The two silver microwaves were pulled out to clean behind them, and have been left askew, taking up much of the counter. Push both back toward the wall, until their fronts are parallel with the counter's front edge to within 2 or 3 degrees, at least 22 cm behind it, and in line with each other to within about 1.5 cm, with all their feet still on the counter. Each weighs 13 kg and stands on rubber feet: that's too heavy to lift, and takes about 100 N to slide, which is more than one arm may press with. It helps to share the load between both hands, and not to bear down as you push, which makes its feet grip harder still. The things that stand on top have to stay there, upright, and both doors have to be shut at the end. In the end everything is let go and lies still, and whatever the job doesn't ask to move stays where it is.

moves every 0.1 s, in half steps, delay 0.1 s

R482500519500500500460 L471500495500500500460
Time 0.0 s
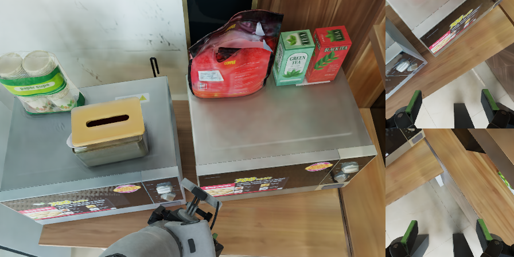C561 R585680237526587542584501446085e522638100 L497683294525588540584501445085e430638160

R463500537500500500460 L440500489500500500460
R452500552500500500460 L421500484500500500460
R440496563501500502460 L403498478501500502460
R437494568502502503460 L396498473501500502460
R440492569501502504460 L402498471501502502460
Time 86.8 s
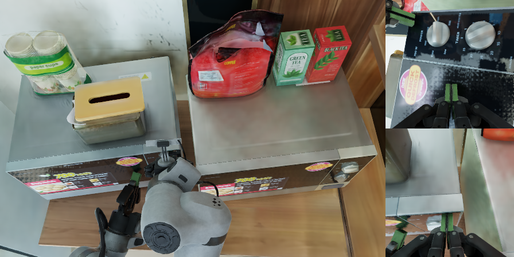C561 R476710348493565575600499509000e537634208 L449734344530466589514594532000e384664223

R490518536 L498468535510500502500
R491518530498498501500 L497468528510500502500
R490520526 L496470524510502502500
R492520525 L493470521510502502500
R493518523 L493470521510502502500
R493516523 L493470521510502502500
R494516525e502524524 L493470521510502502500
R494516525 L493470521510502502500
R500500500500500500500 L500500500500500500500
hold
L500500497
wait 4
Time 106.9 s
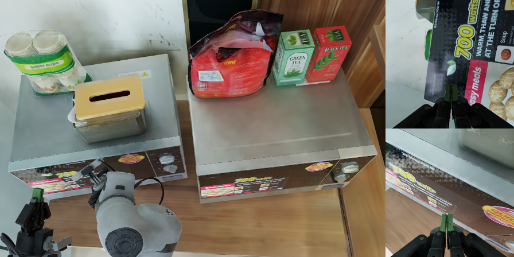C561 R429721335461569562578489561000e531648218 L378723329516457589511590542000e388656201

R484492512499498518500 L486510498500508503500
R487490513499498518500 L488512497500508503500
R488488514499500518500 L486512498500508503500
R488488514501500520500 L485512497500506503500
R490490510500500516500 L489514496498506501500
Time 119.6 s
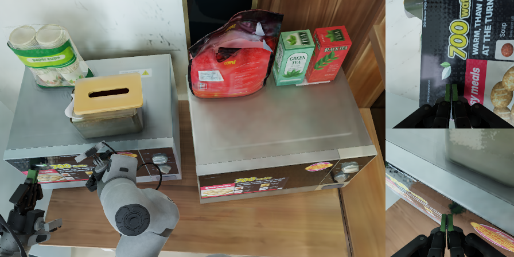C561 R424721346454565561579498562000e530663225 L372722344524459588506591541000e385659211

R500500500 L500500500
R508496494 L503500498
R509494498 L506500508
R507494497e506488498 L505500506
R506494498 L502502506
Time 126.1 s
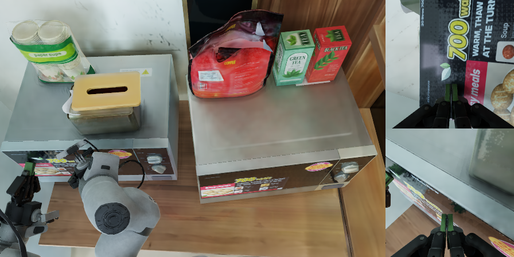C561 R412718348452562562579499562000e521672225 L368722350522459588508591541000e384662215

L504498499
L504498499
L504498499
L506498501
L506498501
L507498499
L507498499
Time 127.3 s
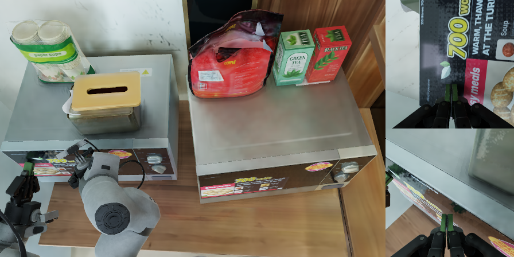C561 R413718348452562562579499562000e521672225 L368722350523459588507591541000e384662215

L504500499
L504500499
R520502522502502499500 L505502522498500497500
R539504543500506497500 L505504542
R544502552500506497500 L504506550498500494500
R547500559503508498500 L513506571495502494500
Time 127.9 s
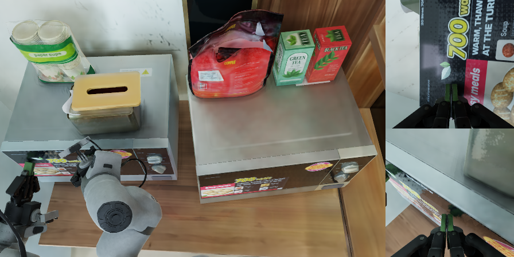C561 R414718349453562562579498562000e521672225 L368722350523459588507591541000e384662215

R562500574505512496500 L523504589493502495500
R569498583507514497500 L528504603492504496500
R575498591509516495500 L534504613492504496500
R573498595510516497500 L533504622492504496500
R573498601510516497500 L531504631492504496500
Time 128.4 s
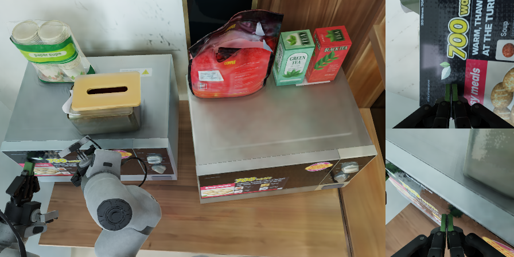C561 R414718349453563561578498562000e521672225 L368722350523459588507591541000e384662215

R568498604510518497500e467598503 L528504637492506496500
R559496606510516497500e455614498 L527504642492506496500
R563494611510518497500e453618499 L528504641492506496500e500530590
R564492615512520498500e450622499 L528506641492506496500
R558498605510518500500e449620497 L532504639492506496500
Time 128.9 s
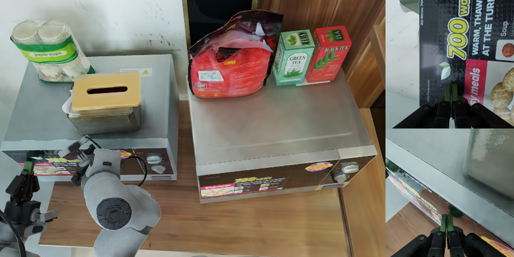C561 R414718350454564561578497563000e521672225 L367722351523460588507591540000e384662215

R562502604511518501500e448626493 L536504638493506495500e499532588
R566500608511518501500e447630491 L535506636493504495500
R561506605511518501500e427654479 L531506641493506495500
R569506609512520503500e434648481 L533506640493504495500e498536591
R581508620512522503500e434652481 L532506639493504495500
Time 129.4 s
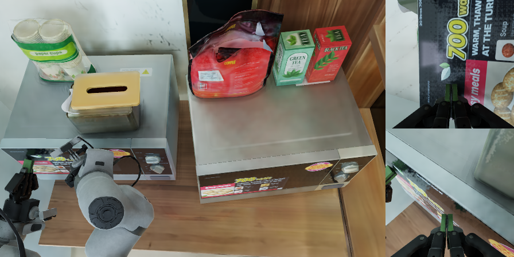C561 R410716348452564561576495565000e518676224 L367722352524460589506592539000e384662216

R601532619507526502500e439646482 L533506640493504495500
R617566614498528501500e452626485 L533506640493504495500
R618588600496528501500 L534506639495504494500
R620586596496528495500 L540506630495506494500e498532584
R631582600499530493500e485566494 L540506630497506493500e498534584
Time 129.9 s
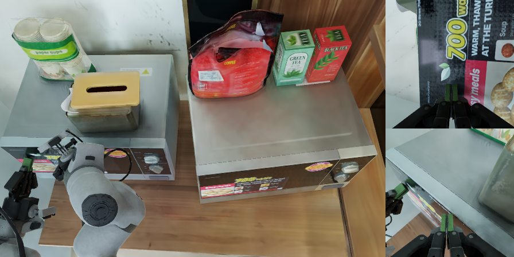C561 R404708350448559562575496566000e512685223 L366722353524461589506592538000e384663217

R500500500500500500500 L500500500500500500500
R500500500 L500500500
R521506517 L505500506
R534514527497506500500 L504504505
R535518528497506500500 L500508500
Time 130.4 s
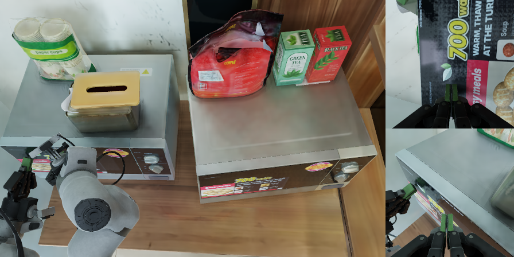C561 R400707347447558562573495568000e511685222 L366722353525462589505592538000e384662216

R534518527497506500500 L497508500
R533518525497506500500 L497508500
R533518525497506500500 L497508500
R529518523497506500500 L497508500
R520516515 L497504500
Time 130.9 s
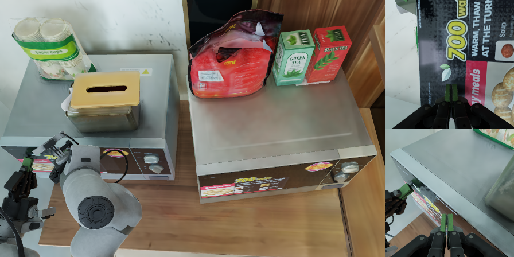C561 R403708349448558562574495567000e511685223 L366722353525462589505592538000e384662216

R508512507
R498504501 L497498500
R496500498 L496496501
R497496500 L496496501
R497496500 L496496501
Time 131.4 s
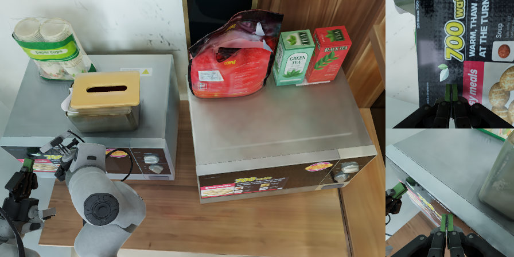C561 R405710351448559562575496566000e512686223 L366723353525463589505593537000e384662216

L497496500
hold
hold
hold
hold
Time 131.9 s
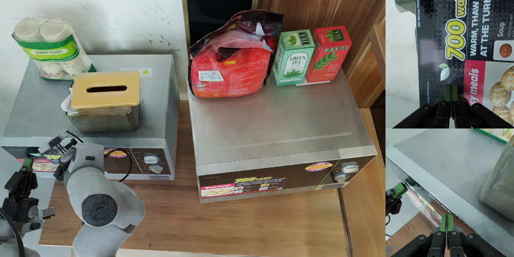C561 R404709351449559562575495566000e511686223 L366723353524462589505592538000e384662216

hold
hold
R516512488496504501500
R520516484
R536528471493506501500
R537522473493504501500
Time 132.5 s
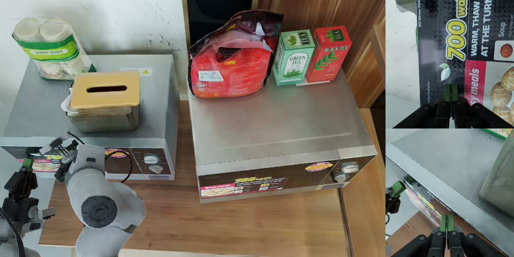C561 R405711350450560563576496565000e514685224 L366722353524462589505592538000e384662216

R550526476493504501500
R553528480493504501500
R553530483494504499500
R547528485494504499500
R542522485
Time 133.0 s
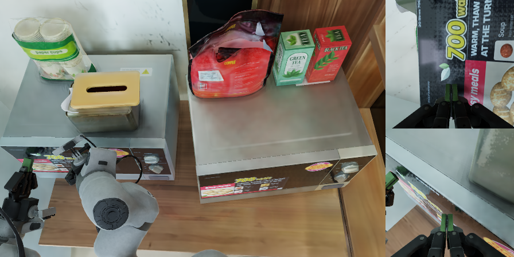C561 R412716349451561562578499563000e524680228 L366722353524462589505592538000e384662216

R534516485
R531512488
R530512489497504500500
R528510490
R529510492
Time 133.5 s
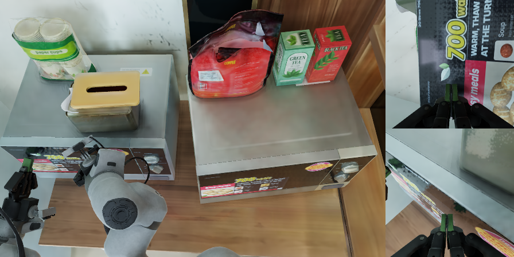C561 R416719349451563561578500563000e528679229 L366722353524462589505592538000e384662216

R524506491
R521504491
R517502489
R514500489
R514498489
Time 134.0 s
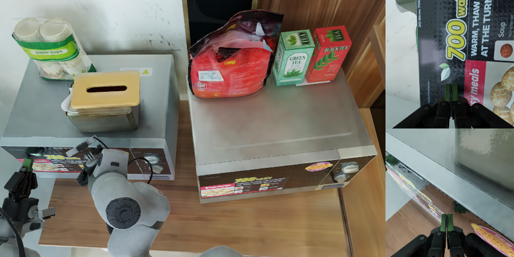C561 R417720349452563561578500562000e530678230 L366722353524462589505592538000e384662216

R515498490
R512500490
R506504488
R497508484
R492508486
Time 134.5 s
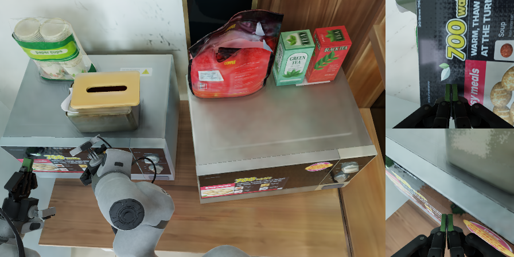C561 R420719350453563562579499561000e532676230 L366722353524462589505592538000e384662216

R490506490
R493502498
R497498502
R498496504
R498496504
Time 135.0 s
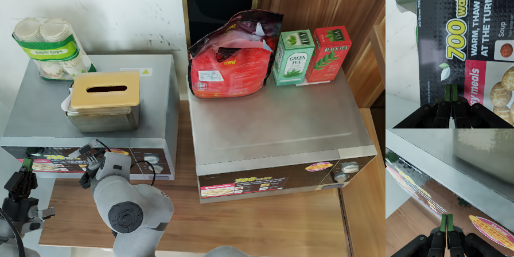C561 R419720348452563561579500562000e533675230 L366722353524462589505592538000e384662216

R498498504
R498498504
R498498504
R498498504
R498498504
hold
R496502501
R494502499
R497504500
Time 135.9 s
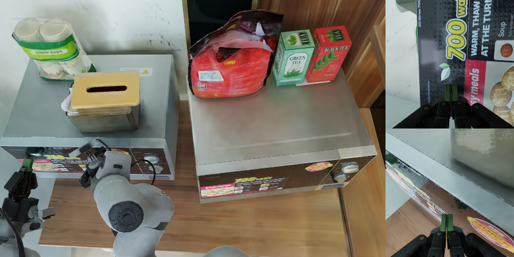C561 R420719348453563562579500561000e532675230 L366722353524462589505592538000e384662216

R498504501
R500504500
R501504502
R500506500e483482491
R500504500e465460479
Re447442466
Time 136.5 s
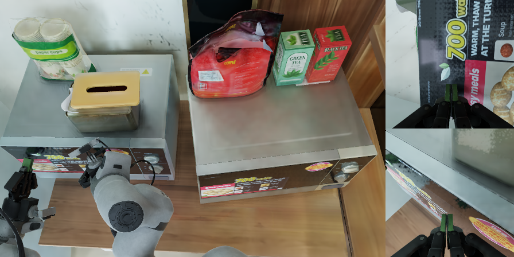C561 R419721348451563561579502562000e531674229 L366722353524462589505592538000e384662216

R503486500e437430456
R507478499e434428450
R514484499e435434447
R521498501
R524508501
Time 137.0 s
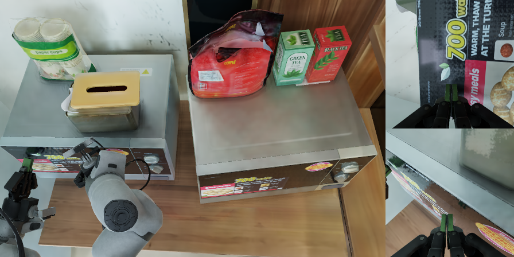C561 R417718348452563561579500562000e519666222 L366722353524462589505592538000e384662216

R518514503
R508512501
R495504497
R485496494
R483492495
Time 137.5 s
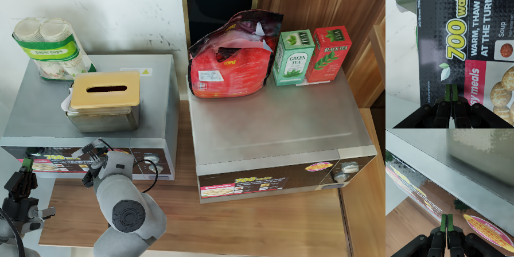C561 R421721349453563562579499561000e518663220 L366722353524462589505592538000e384662216

R488492497
R493496501
R498500504
R502502506
R502502506
